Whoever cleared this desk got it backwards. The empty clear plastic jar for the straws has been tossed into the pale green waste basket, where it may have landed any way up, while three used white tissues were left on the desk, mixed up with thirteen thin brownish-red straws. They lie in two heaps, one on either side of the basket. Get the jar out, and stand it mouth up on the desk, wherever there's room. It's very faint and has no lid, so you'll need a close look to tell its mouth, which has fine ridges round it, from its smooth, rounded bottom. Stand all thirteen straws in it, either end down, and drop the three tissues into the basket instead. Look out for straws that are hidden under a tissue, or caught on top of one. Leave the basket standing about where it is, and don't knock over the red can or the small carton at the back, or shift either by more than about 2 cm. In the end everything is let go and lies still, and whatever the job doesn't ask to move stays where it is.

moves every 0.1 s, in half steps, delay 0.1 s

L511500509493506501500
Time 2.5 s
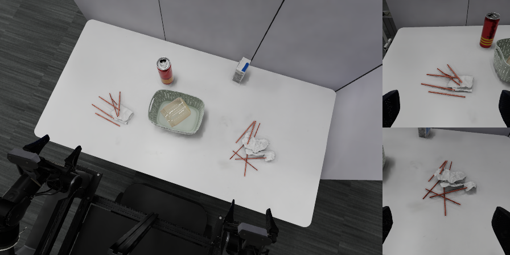C577 R549682228522552582597499475100 L405673277524550583596501472100

L522502519486510502500
L543506535476520504500
L560504547472524504500
L573508551470526504500
L576512550470526504500
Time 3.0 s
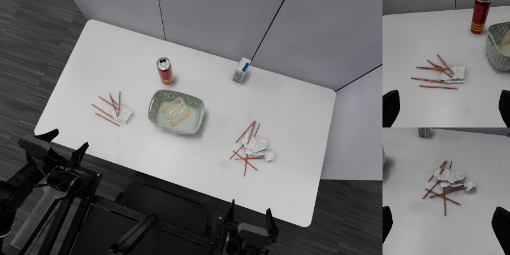C577 R549682228522552582597499475100 L411676282530563571592500462100

L578518545472524504500
L580522541473524505500
L583526536475524506500
L583528534477520507500
L584528532477518507500
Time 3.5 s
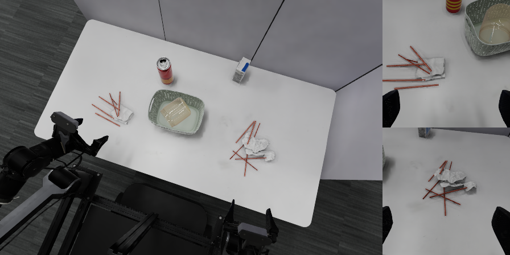C577 R549682228522552582597499475100 L426683289535579550584496447100

L584526532479518508500
L583524534482516511500
L586522533482516509500
L588520534484516510500
L586518538486514511500
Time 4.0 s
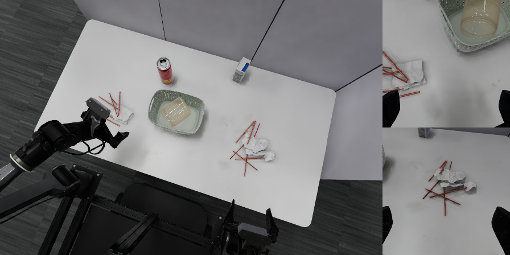C577 R549682228522552582597499475100 L442690295532589532577495437100

L586516538489514510500
L584514537489514510500
L581514535490512513500
L580514537491512514500
L577514538491512514500
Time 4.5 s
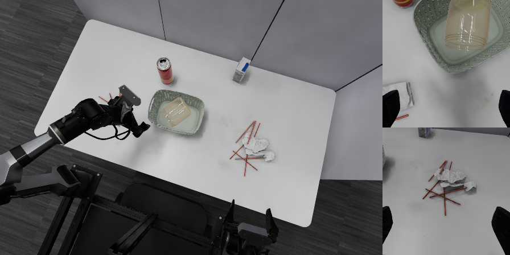C577 R549682228522552582597499475100 L459694303527594521572495430100

L576516540493512515500
L575522539493512515500
L570524535496512514500
L547520522497508512500
L541520517498506510500
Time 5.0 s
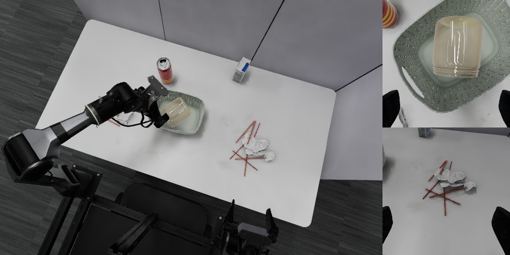C577 R549682228522552582597499475100 L475698310520597515567497426100

L537520515496506509500
L536520517497506507500
L527516513497506505500
L523514508497504505500
L520512505499504506500
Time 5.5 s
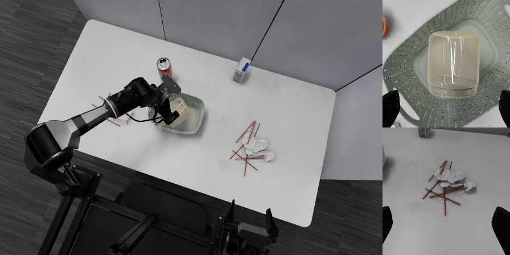C577 R549682228522552582597499475100 L482702314516598512565499424100

L518512504499504506500
L515512505499504506500
L513512506
L514510504
L515510505498504504500
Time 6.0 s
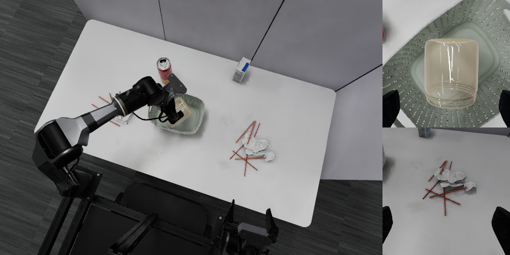C577 R549682228522552582597499475100 L485704314514598511563500422100

L512508503
L506506501
hold
hold
hold
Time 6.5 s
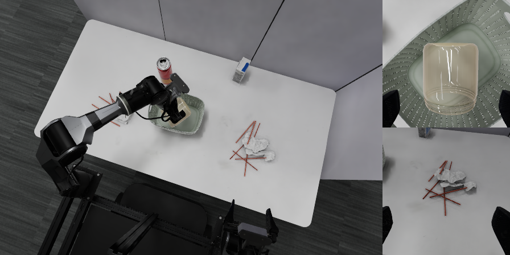C577 R549682228522552582597499475100 L486705315513599511563500422100

L504512500
L505522503498500504500
L507538503497500505500
L510548507495500506500
L510554507495500506500
L512556508
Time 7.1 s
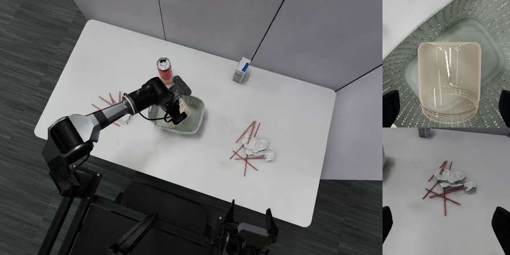C577 R549682228522552582597499475100 L487712315509599508562500421100

L510552507499500502500
L509550509
L505548504
L501548503
L501542503
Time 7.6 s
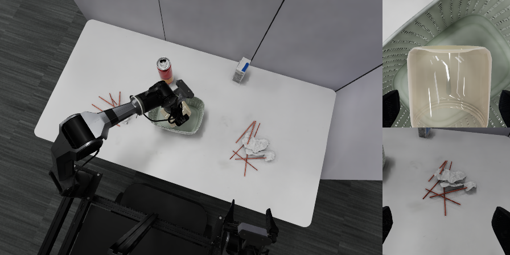C577 R549682228522552582597499475100 L488722315507600506562500421100

L501536503
L500530504
L500526504
L499520502
L499516502
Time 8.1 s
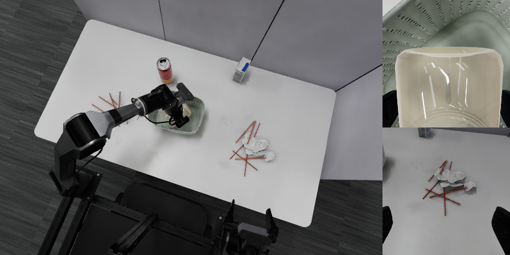C577 R549682228522552582597499475100 L488728315507600506562500421100

L498510504
L498508504
L498506504
L498506504
L499506502500500500483
L498504504499500502483
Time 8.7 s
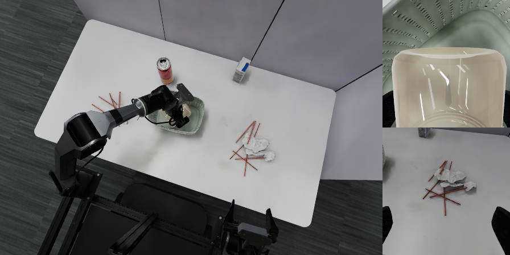C577 R549682228522552582597499475100 L488729315508600506562500421096

L497502503499500502491
L497500501500500500495
L499494502499500502495
L499486502499500502495
L500464500501494498505
L500444500503490495500
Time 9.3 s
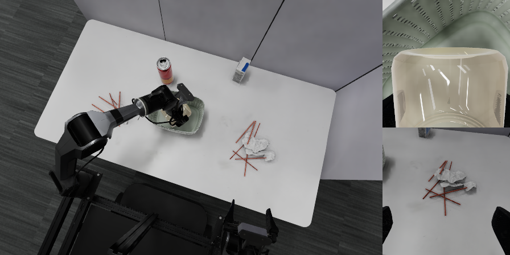C577 R549682228522552582597499475100 L489729316508599507562500421088

L498420499507480490500
L498400499510472483500
L494392495510464478500
L490396489509462476500
L491402485508460473500
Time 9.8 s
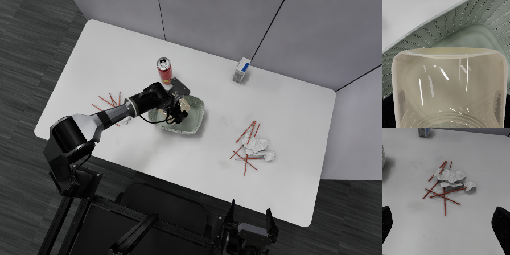C577 R549682228522552582597499475100 L487717316512599511571499430088

L497406483507458470500
L506418477500458467500
L513428471494460466500
R505496509498502508460 L524444463484462468500
R508492517497502516460 L533454453477464469500
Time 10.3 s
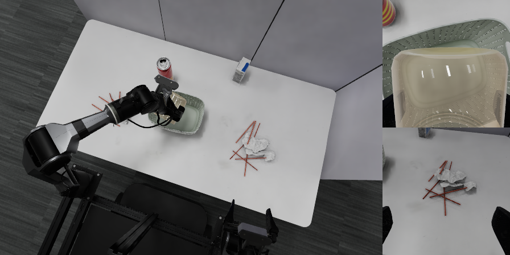C577 R549682228522552582597499475100 L485702313523595519587488452088

R509484542496506529460 L542464447469468472500
R510470564494508537479 L548472443464470472500
R497468578494512541491 L556476440461474475500
R483472585495514544500 L560480437458476476500
R468480580493518543500 L564486437454478481500
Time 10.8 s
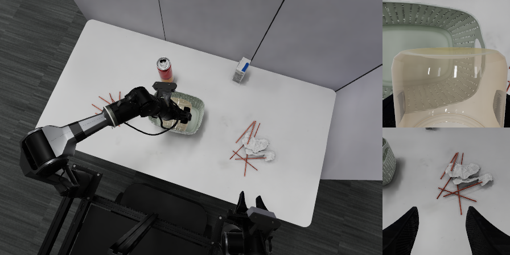C577 R549681237511563577594519471046 L493698303536593506592466480088

R458486573493518543500 L565492435452480484500
R461488550497514531500 L547492451466488489500
R459488547498522528500 L546490448466490489500
R452490546495526531500 L552490445461490489500
R445492543495532535500 L562486436453488487500
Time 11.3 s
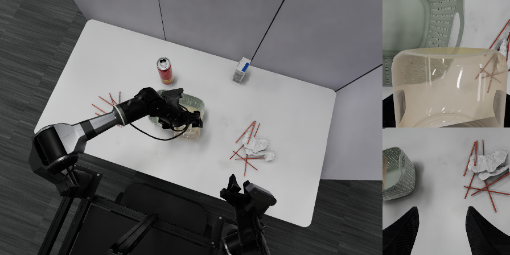C577 R541681248501569573585538463046 L502699295543590490590457499088

R441492537497534534500 L567484432449488487500
R463494523499524522500 L548484449465492490500
R472492518501522516500 L542480451467494491500
R477490516504516511500 L541478455469496490500
R478490514503514508500 L537478458471496491500
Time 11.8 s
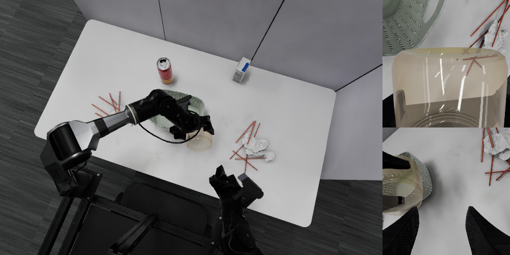C577 R531681254499571570566553447046 L513700285551581471586453520088

R485490513504512506500 L534478460473496492500
R491492509503508503500 L530478463475498493500
R494492508503506503500 L527476466477498494500
R497492507 L521478470481500493500
R499492506 L517478473485500495500
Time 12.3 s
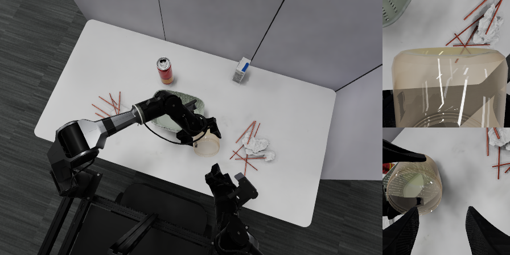C577 R527680255499571571560557444046 L518699280554575462584454529088

R499492506 L518478475485500495500
R501492507 L519478473485500495500
R501492507 L515478476485500495500
R502492505 L513478477486500496500
R503494503 L513478477486500496500
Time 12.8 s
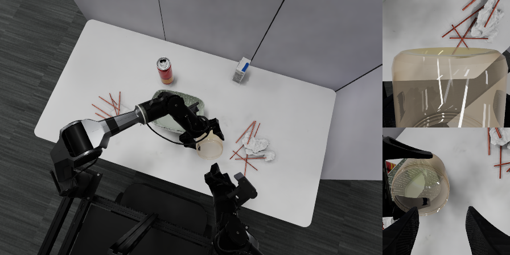C577 R527680255499570571559558444046 L521698278556571457583455534088

R503498503 L511480481491502496500
L508480482493502497500
L505482485495502496500
L505480485495502496500
L504482486495502496500
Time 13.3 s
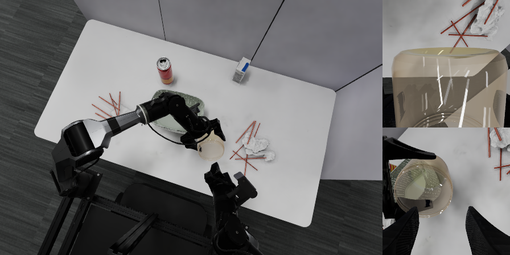C577 R527680256500570571560557444046 L522698277556570456582456536088

L504482486495502497500
L503484488
L502486492
L502490496
L501494498
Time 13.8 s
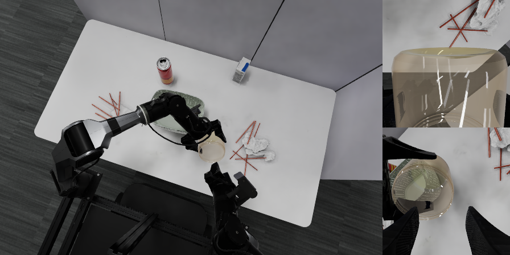C577 R527679256500570571560557444046 L523697275557568453582456536088

L500496500
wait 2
R499510506
R498522514
R497540525
R497552530
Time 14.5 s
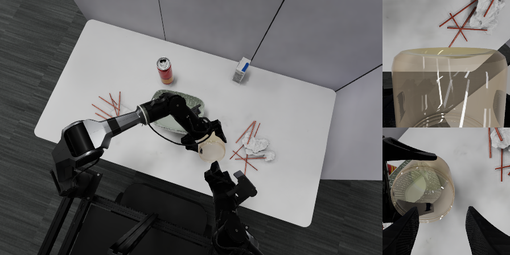C577 R527681257500570572559558444046 L523696275557568453582456536088

R498546523501500498500
R499538522
R500532520
R501532518
R499526511
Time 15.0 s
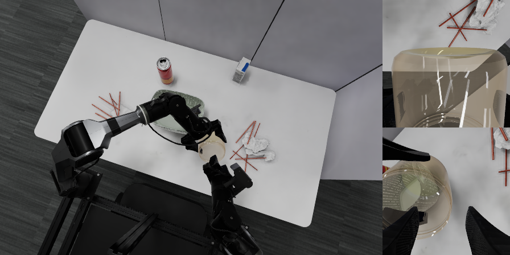C577 R527688262501569572560557444046 L523696275557568453582456536088

R500522509
R501520507
R500520509
R501520507
R502518505498500504500
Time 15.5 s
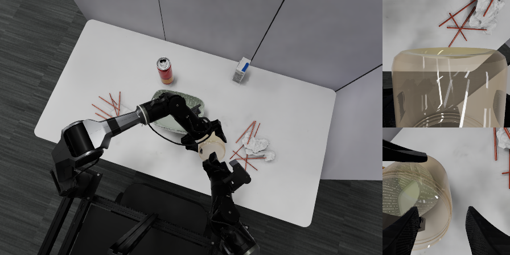C577 R527691265501569572560557444046 L523696275557568453582456536088

R503518503
R502514501497500503460
R501512498497498501460
R500510496497498501469
R497506497499500502489
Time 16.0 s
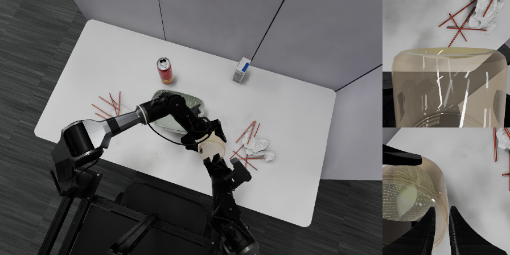C577 R528693266501569572560557444012 L523696275557568454582456536088

R493504497
R493504497
R495502497
R496502498
R496502498
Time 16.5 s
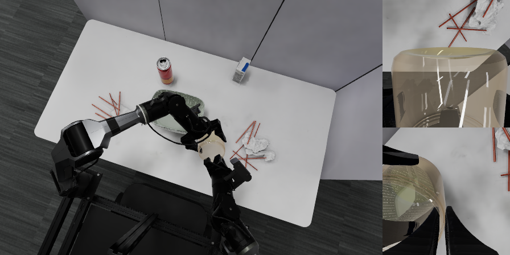C577 R528693266501570572561556444004 L523696275557568454582456536088

hold
hold
hold
hold
L503500499501500498514
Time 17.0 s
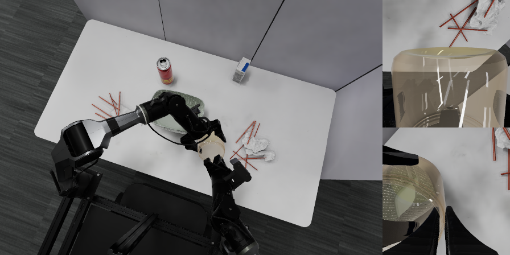C577 R528693266501570572560557444004 L522696275556568453582457536088

L503498499501500498512
L492488507500500500508
R504500500 L481480522
R505502498 L465464539
R505502498 L450450547
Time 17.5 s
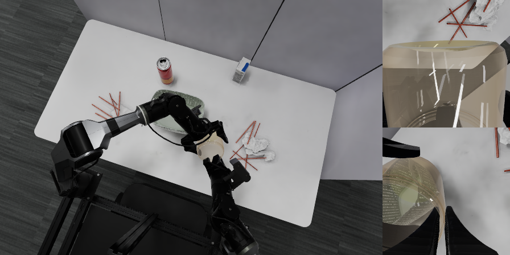C577 R527693266500569572558559444004 L522694274557567452582456536099

R501508498493500497497 L436452557508496502500
R495514496488500497497 L429460562514494502500
R483528490478500499497 L424484564522490504500
R470534488471500502497 L418506563530490507500
R456542482461500504497 L418528563535490510460
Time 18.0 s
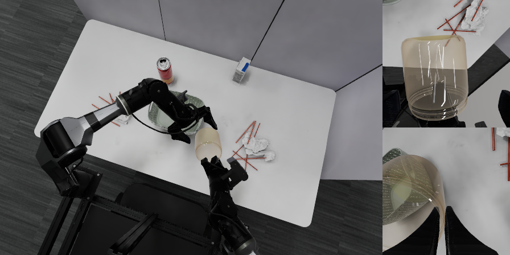C577 R525697265499575566560553440004 L511684284559569458580453537099

R445546477454502505497 L420536564540488509460
R438544476452502504497 L420540564542488509460
R436538477450502503497 L418540563544490509460
R431528482450502503497 L419540562543494511470
R428520484449502505497 L419540562541494512487
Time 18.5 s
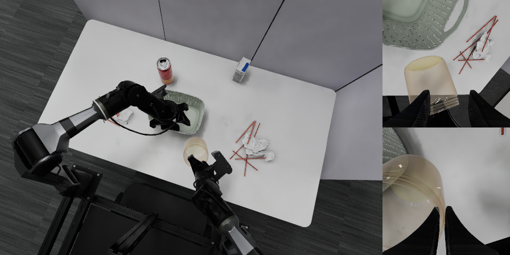C577 R513708261498592538559532426004 L496690293557579479581449529032

R428510493449504505497 L419542562537496515500
R428504500452504504497 L419542562535498516500
R433504502456502504497 L420542564531500519500
R440508501460500506497 L420542564528502520500
R454516499467500505497 L420542564525502522500
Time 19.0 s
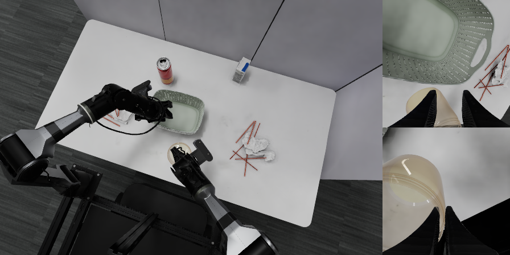C577 R500711261497599509557510419004 L483696301551586495584450521025

R465522499473500505497 L421542562522504523500
R482524501485502504497 L421542562518504524500
R493524501492502503497 L421544562515504525500
R497516501 L420548560511504525500
R502514501 L418554559507504528500
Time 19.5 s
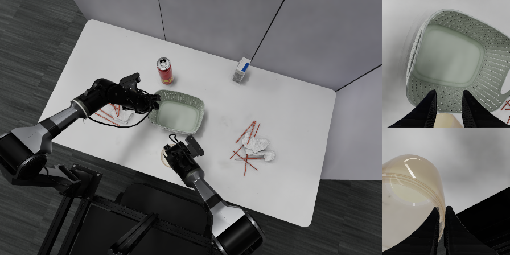C577 R493716260495600493559497419004 L469701312541591505590459513025

R502508501 L415556555504504530500
R502504501 L414554553499504530500
L413550550497504530500
L413548550496504527500
L412546547496504529500
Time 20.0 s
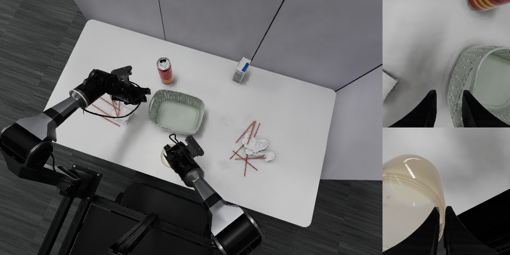C577 R493717260495600493559497419004 L454710323526596507596474511025

L411546545494502528500
L409546540492502527500
L406544536490502526500
L429532525493504521500
L436528519493504519500
